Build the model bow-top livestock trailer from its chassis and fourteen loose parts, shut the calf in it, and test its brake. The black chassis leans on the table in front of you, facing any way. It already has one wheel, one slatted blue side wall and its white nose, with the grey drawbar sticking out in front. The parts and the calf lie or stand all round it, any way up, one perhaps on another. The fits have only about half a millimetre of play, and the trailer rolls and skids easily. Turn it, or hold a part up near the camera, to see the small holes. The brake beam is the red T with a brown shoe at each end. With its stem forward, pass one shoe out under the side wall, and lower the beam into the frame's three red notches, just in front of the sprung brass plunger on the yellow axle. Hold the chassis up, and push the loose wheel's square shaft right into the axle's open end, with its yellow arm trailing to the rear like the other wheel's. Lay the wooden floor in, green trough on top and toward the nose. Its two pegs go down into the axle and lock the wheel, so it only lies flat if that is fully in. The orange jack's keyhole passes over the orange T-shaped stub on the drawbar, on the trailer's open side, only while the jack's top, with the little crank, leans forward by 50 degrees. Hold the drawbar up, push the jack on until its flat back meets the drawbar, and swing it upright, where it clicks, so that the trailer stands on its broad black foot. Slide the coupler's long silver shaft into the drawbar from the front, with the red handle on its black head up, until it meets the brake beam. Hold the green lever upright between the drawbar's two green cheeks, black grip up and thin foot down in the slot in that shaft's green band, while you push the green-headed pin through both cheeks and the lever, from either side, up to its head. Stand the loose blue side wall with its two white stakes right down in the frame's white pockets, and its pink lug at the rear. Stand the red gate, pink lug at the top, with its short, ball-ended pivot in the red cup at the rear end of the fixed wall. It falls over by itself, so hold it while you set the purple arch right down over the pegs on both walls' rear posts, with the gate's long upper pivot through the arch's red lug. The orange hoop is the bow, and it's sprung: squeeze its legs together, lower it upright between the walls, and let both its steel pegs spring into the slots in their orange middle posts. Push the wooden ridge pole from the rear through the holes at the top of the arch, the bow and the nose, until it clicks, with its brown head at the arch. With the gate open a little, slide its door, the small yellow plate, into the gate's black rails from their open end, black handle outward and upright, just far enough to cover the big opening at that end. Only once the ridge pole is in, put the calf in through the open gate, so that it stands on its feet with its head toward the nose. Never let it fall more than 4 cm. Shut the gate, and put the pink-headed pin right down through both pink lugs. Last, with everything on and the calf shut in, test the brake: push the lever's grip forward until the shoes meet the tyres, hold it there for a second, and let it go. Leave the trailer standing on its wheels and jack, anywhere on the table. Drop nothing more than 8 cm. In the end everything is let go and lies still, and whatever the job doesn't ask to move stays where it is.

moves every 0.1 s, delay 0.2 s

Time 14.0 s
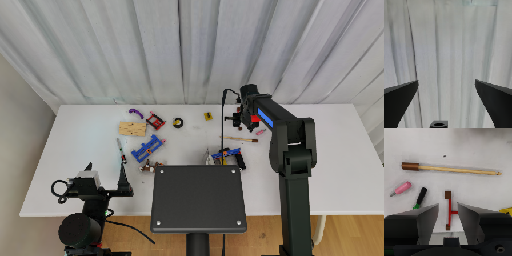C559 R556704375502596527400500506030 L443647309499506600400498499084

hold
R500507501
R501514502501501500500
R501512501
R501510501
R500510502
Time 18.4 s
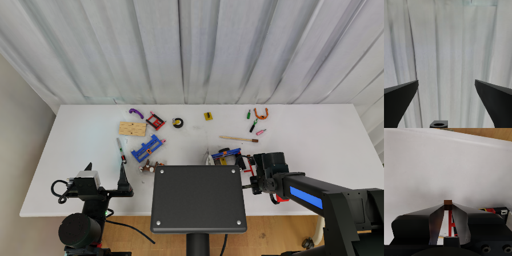C559 R559701307496595531401501484013 L443647309499506600400498499084

R456506516507497502490
R469507521506500502490
R484509521505501502490
R491510517505501502490
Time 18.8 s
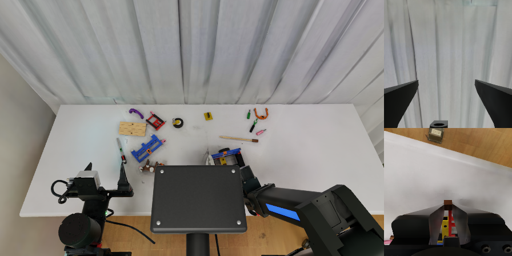C559 R540705303492594533403501474013 L443647309499506600400498499084

R495508514504501502490
R496506513504500502490
R497501510504500502490
R497498507503500501490
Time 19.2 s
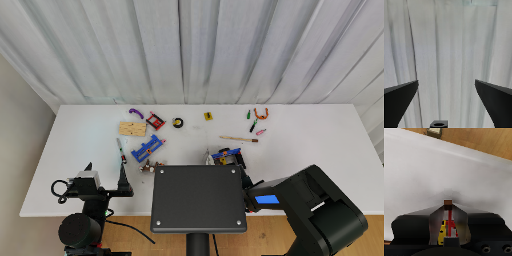C559 R538711307492593535403501475013 L443647309499506600400498499084

R498497505
R498496505
R498496505
R499497505
R499498504
R499498503
R499498503
R499499502
hold
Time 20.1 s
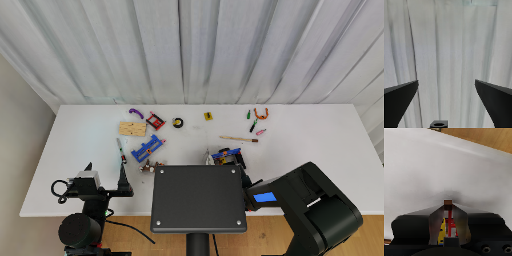C559 R537711308491593536403501475013 L443647309499506600400498499084

hold
hold
hold
R500499501
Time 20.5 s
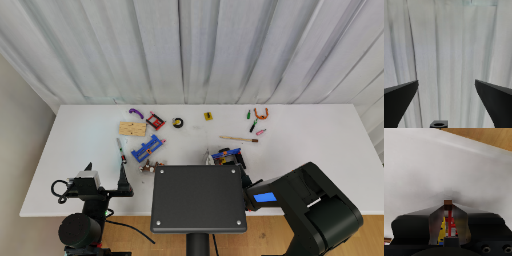C559 R537711309491592537403501475013 L443647309499506600400498499084

R500498502498500500490
R500498502498499499490
R500499501497499499490
hold
R500501498
R500501499
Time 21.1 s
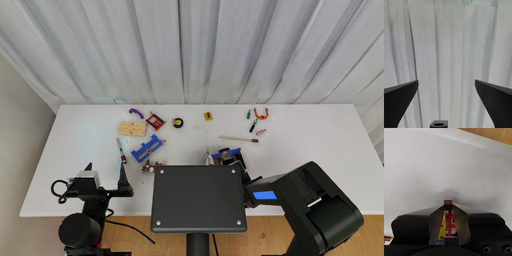C559 R537710310492593536403501476013 L443647309499506600400498499084

R499500501
R499500502
R499500502
R499500502
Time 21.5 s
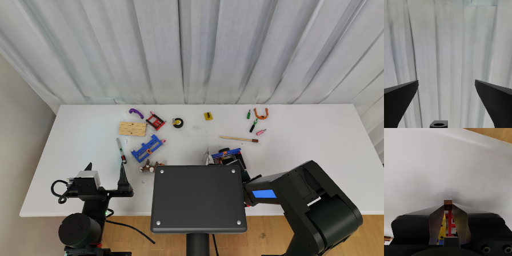C559 R537710311492593535403501476013 L443647309499506600400498499084

R499499502
R499499502
R499499503
R499500502
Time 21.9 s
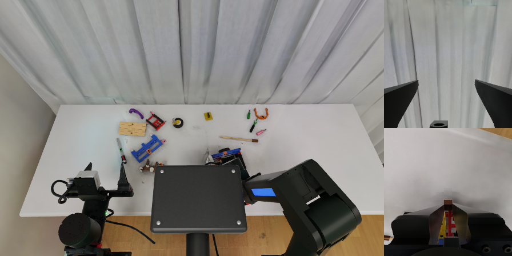C559 R536710312492593535403501476013 L443647309499506600400498499084

hold
hold
hold
R499499504
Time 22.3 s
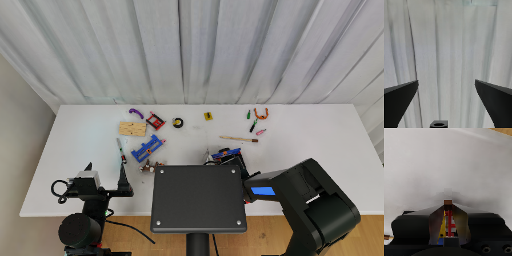C559 R536709313492593535403501476013 L443647309499506600400498499084

R498499508
R498499509
R498498509
R498499508498499499490
R499500507
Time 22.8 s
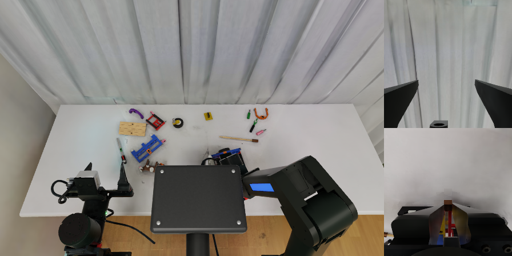C559 R535709316492593535403501475013 L443647309499506600400498499084

R500500503
R500503500501500501490
R499507499503500501490
R498507500503500501490
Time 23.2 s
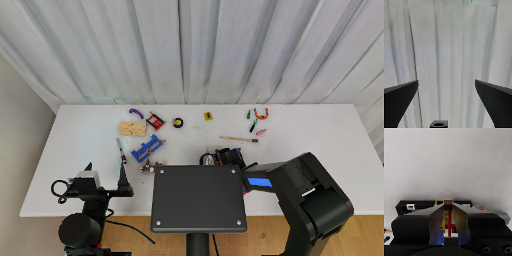C559 R534708319492593535403501475013 L443647309499506600400498499084

R498506502505500501490
R498506502506500501490
R499505501505500501490
R499502502
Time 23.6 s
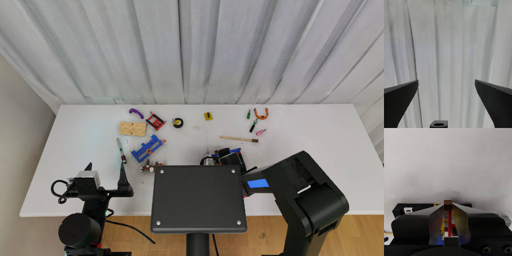C559 R534711319491592539403501474013 L443647309499506600400498499084

hold
hold
hold
hold
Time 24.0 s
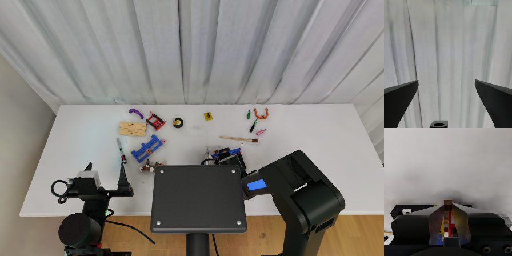C559 R534712319490590542403501474013 L443647309499506600400498499084

R500501500
R499502500499500500490
R499503500
R499503500
R500504500
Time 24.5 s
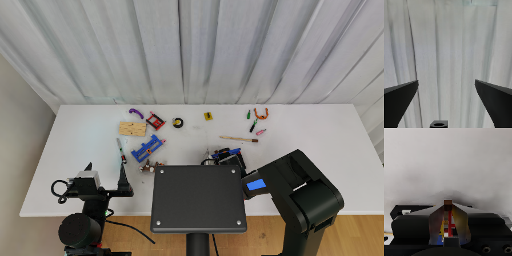C559 R534712319490590542403501474013 L443647309499506600400498499084

R500504500
R499504501
R499504501
R499503501
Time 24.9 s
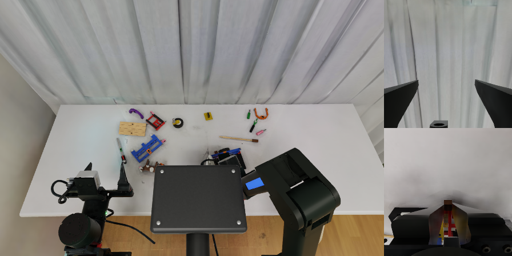C559 R534714319490591541403501474013 L443647309499506600400498499084

R499502501
R500502500
R500502499
R500502499
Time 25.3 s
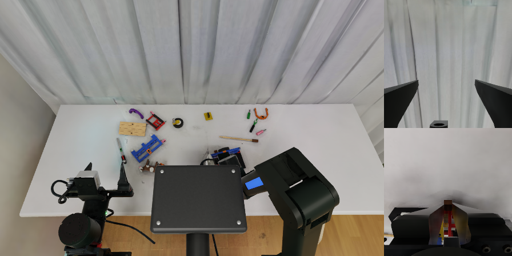C559 R534714320490590542403501474013 L443647309499506600400498499084

R500502499
R500502499
R500502499
R500502499
R500502499
R500502499
R500502499
R500502499
R500502499499500500514
R500502499499500500508
R500502499499500500505
R500502497
R500502497
R500501498
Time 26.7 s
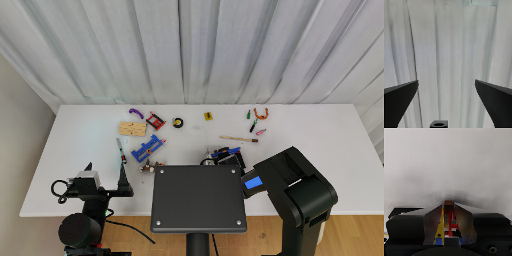C559 R534714320490590542403501475021 L443647309499506600400498499084

R500501498
R500501498
R500501498
R501495495
R502488492
R504479494500499500540
R505472501503499500540
R509464508504496502531
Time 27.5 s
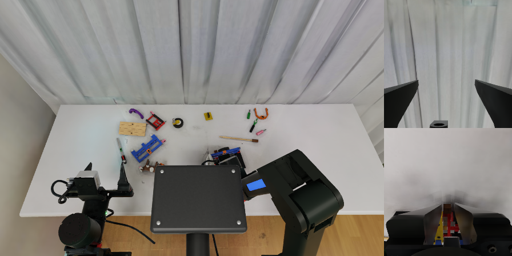C559 R534712317489591539403500474027 L443647309499506600400498499084

R513458514504493504512
R510450528506488507500
R504445537508485508500
R493449548510482509500
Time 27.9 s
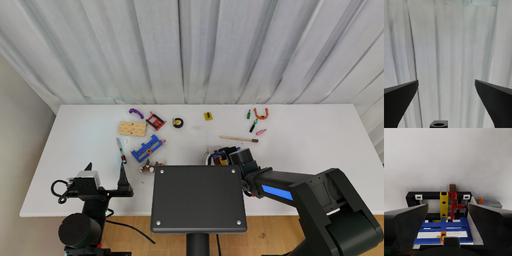C559 R537699320482590541405495469065 L443647309499506600400498499084

R485456555511480509500
R475470560512480509500
R469481561513481509500
R463493561514482509500
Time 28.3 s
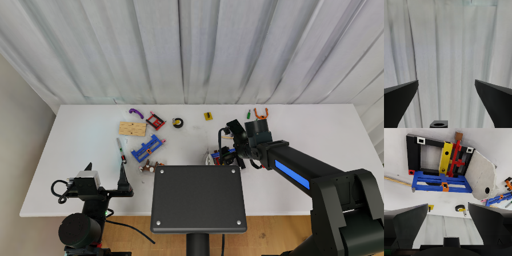C559 R534682339462582543415487450065 L443647309499506600400498499084

R460499562516483508500
R456509558516484507500
R455515554517484507500
R455524548517485507500
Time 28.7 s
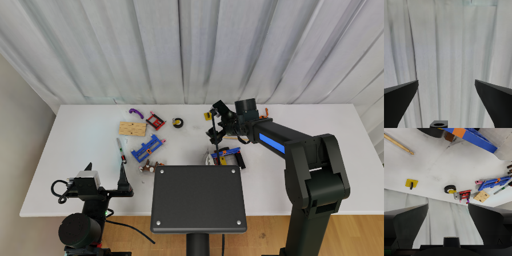C559 R519684361443571543429485431065 L443647309499506600400498499084

R456528544517486507500
R461528535516488505500
R467525527514490504500
R476519520512492504500
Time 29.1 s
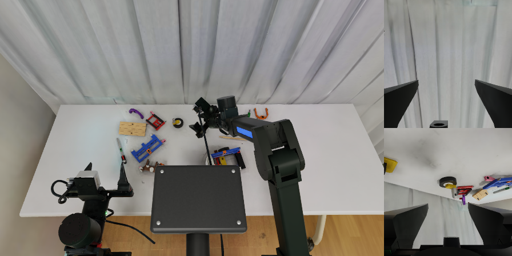C559 R502697376430558541444490417065 L443647309499506600400498499084

R482514515510495503500
R487509511508497502500
R489505510507498501500
R493500508506498501500
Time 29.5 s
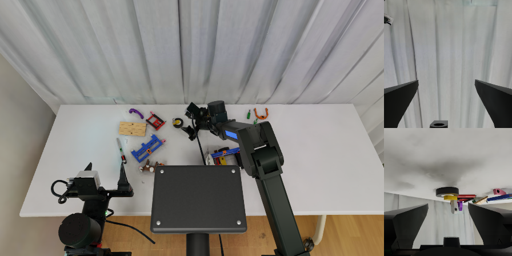C559 R493708381424552539452496412065 L443647309499506600400498499084

R497496506505499501500
R499494505504500501500
R499493506504500500500
R500494505504500500500
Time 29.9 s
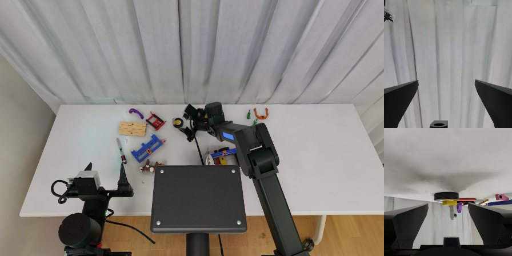C559 R491710382423550539454498411065 L443647309499506600400498499084

R500495505503500500500
R500495504
R500497503
R500498502
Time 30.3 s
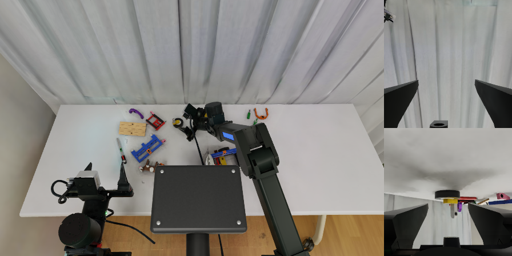C559 R491709382422549539454499411065 L443647309499506600400498499084

R500498502
hold
hold
hold
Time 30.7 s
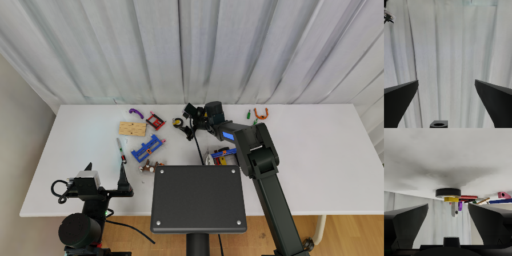C559 R491708383422549540454500411065 L443647309499506600400498499084

R496505502500499500500
R492510504500498500500
R494511501
R494513498498498500500
R493511500499497500500
R493510500
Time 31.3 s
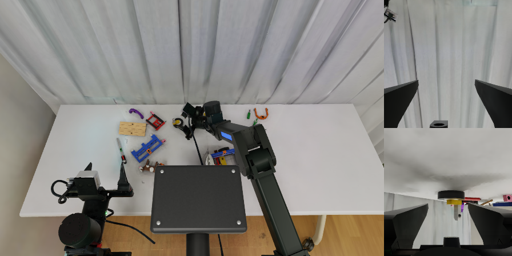C559 R489710385422548540455501411065 L443647309499506600400498499084

R495509497
R494507498
R494507499
R494507499
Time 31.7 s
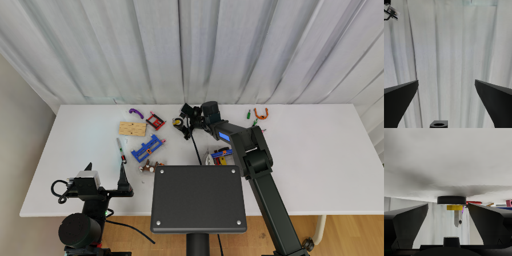C559 R487712386421548539457502410065 L443647309499506600400498499084

R495508498
R495507499
R497506498498500500460
R498505497498500500460
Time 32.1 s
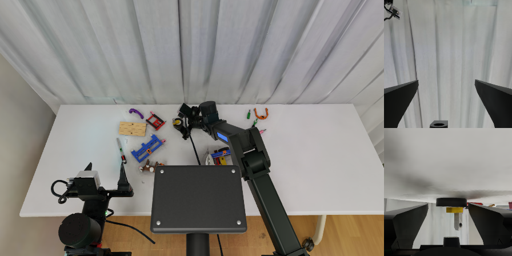C559 R485713387421548538458502409065 L443647309499506600400498499084

R500505498498500500460
R500505498498500500460
R500505497498500500460
R500505497498500500460
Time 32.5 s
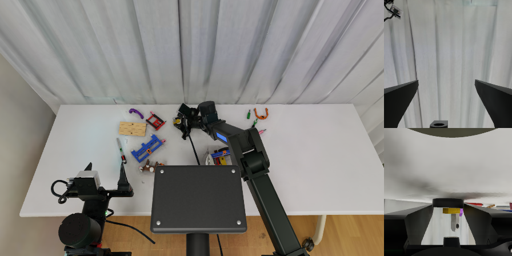C559 R485713387421548538458502409048 L443647309499506600400498499084

R500505497
R500504497
R500504498
R500504498
R500504498
R500504498
R500503498
R500503498
R500503498
R500503498
R500503498
R500502499
R500502499
R500502499
R500502499
R500502499
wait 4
R500495499 L503501503500504498481
R500489499 L506502505499507497481
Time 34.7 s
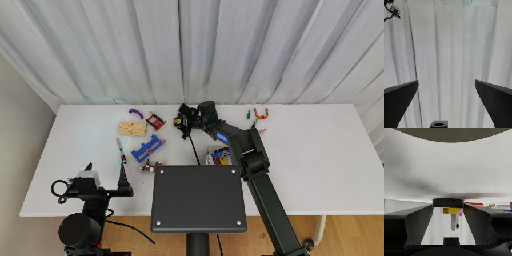C559 R485713387420547538458502409048 L443647309499506600400498499084

R501481499 L515503510499512494490
R501473502500501500490 L521503514499515492500
R503470502494506505490 L530504523499519490500
R504468503490510509490 L537504529500522489500
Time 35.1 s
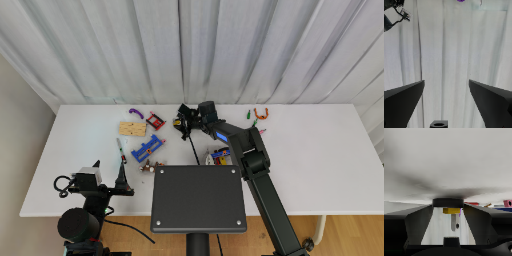C559 R485713384422551535458498409048 L446650312509510599400503509066

R507458501484516513490 L546503535500524488500
R509450498479519516490 L551500539501524487500
R513441495476522518490 L552502541500524487500
R516437491474524518490 L552505540498523487500
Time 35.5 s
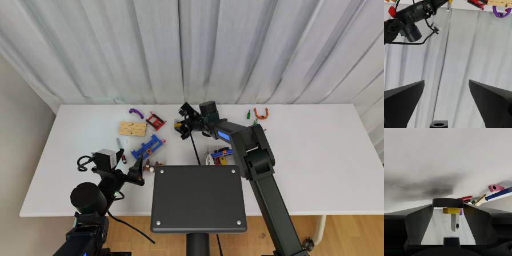C559 R487709379424555533446472421048 L460656324537514592408519534066

R517434487473524518490 L552509539495524488500
R517433486474524519490 L552514538491525489500
R517435486474525519490 L547515532489525490500
R517438486473525518490 L542517527488524490500
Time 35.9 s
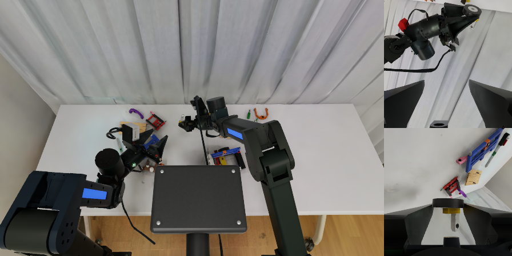C559 R494694370425558533433436461048 L479658341565509576427534559066

R514445489476523517490 L531516518488521492500
R512451492479521516490 L523514511488518494500
R509461497484517513490 L517510506491513496500
R507466501489513510490 L513509503493508498500
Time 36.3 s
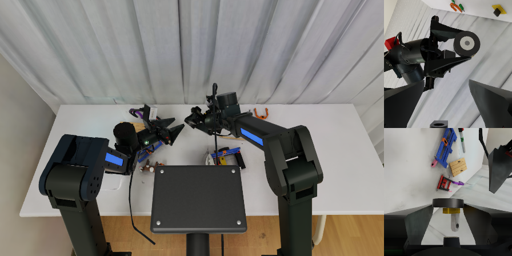C559 R500679360426559533441420512048 L493662353584507553451549572066

R504471505494509508490 L511508501495504499500
R503473506498507507490 L510507502497502500500
R502475508501506506490 L506508501
R502475509503505505490 L502507500
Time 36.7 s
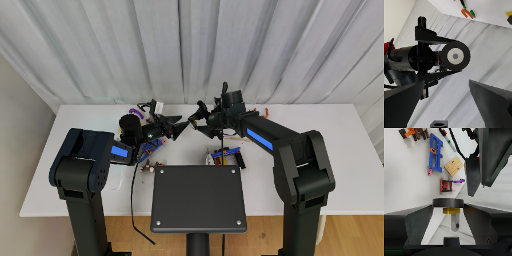C559 R502674357427561531452422540048 L497663355589507545459554573066

R501477510506502504490 L500507499
R501478511508501503490 L500507499
R501478511509500502490 L500506500
R501478512509500502490 L500506500
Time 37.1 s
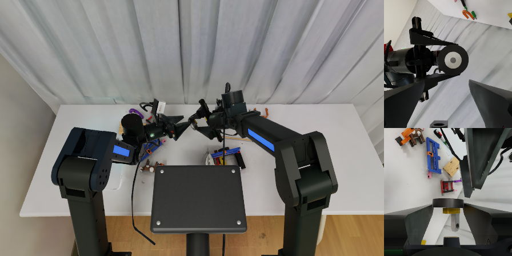C559 R502673356427561531457424548048 L499663355590507544460555573066

R501477512509500502490 L500505500
R500481510508499502490 L500503500
R500489505505499501490
R499496502
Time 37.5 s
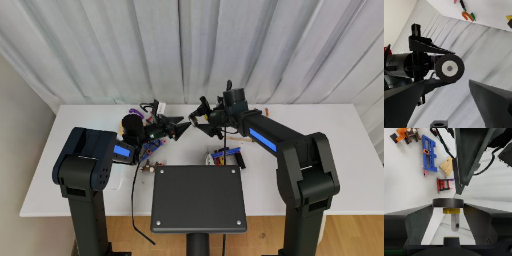C559 R503670358426559534458421545048 L498664355589508544459555573066

R500498501
R500498501
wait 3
L504502502499501501500
L508503505499501502500
L508503505499501503500
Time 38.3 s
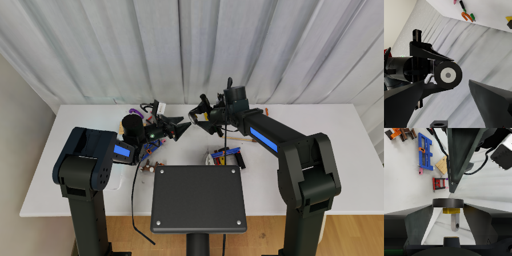C559 R502668359426557535458420542048 L499665355589508544459556572066

L507503504
L506502503
L507501503
L504500502
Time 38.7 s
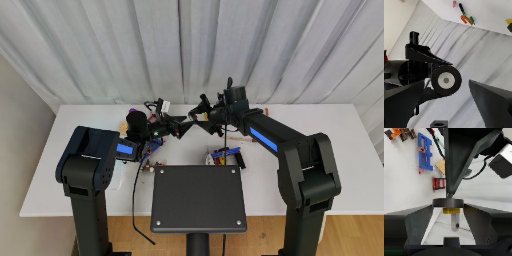C559 R502668359426557535458420542048 L502666357590511543459556572066

L504500503
L505500503
L504500502500500500460
L502500501500500500460
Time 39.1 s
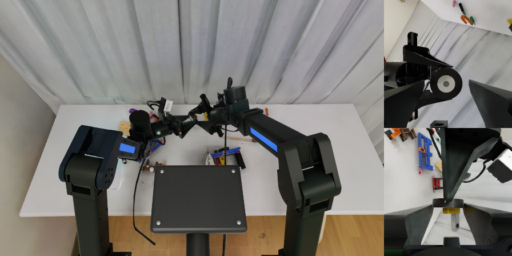C559 R502668359426557535458420542048 L504666358590511543459556572066

L500500501500500499460
L499500502500499500460
L499500502500499500460
L499500502500499500460
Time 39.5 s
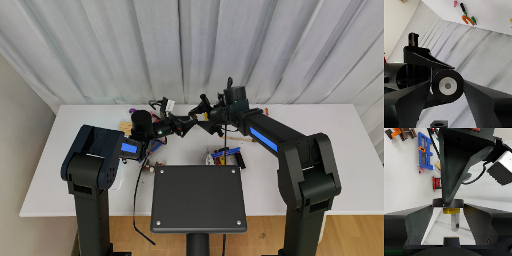C559 R502668359426557535458420542048 L505666358590511542460556573048

L499500501
L499500501
L499500502
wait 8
R500500499500500500514
R500500499500500500510
R500500500500500500507
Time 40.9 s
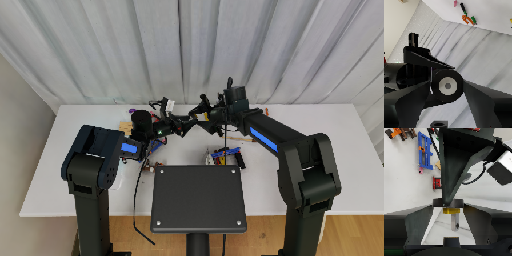C559 R502668359426557535458420542048 L505666358590511542460556573048

R502503502 L503498494500504499490
R502504502 L504498493500504499490
R503503502 L503498495501503500490
R502503501 L502498497
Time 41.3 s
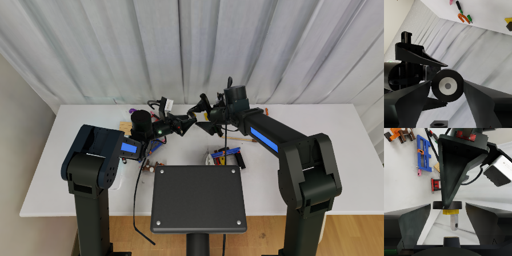C559 R502667358425556534459419542057 L504667359589511545457556571048

R501502500 L502499498
R505498498 L501499499
R510494496
R513490494
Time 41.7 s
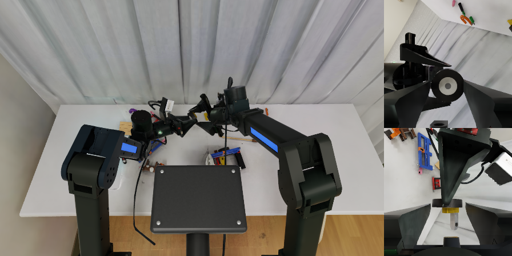C559 R503668359426557535458420542057 L504667358590511543458556571048

R512489492
R511490491 L497500498499500504490
R511490491 L494502496498501508490
R510493491503496497500 L485507492496502513490
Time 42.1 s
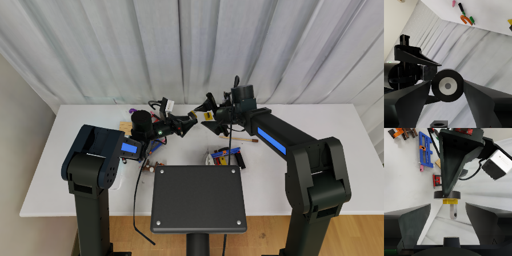C559 R508664357426557536459419542057 L504667358590512543458556572048

R509495492506494494500 L477513488493503517490
R508501492512489489500 L464519479491508518490
R507506493516484484500 L455523470489512517490
R509511492521479478469 L445527462488514510490
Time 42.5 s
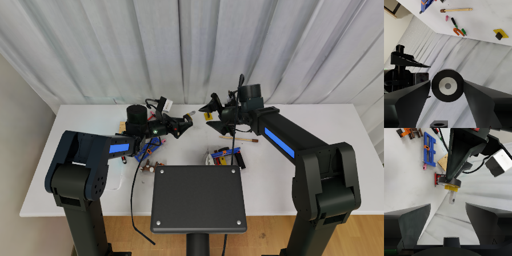C559 R512662355427558536453419536057 L499668355588529539452552570048

R512513491524476475469 L443527457488515504490
R514515489524473474482 L444524456489513495490
R514516487523471475500 L447523456491511489490
R516519485521469475500 L458516463494506484490
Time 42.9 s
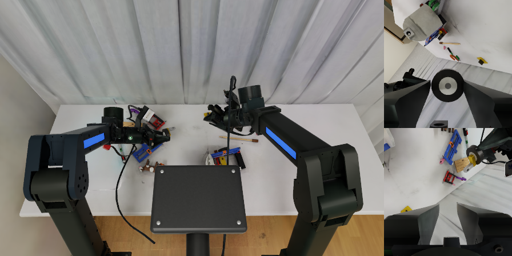C559 R516666353434567535429430500027 L478677343588543521456556570048

R517519485520468476500 L468509469497502482490
R517519486519466476500 L480502479499499483490
R517519485518466477500 L486499485499496485490
R517519485517464478500 L494496492499497490490
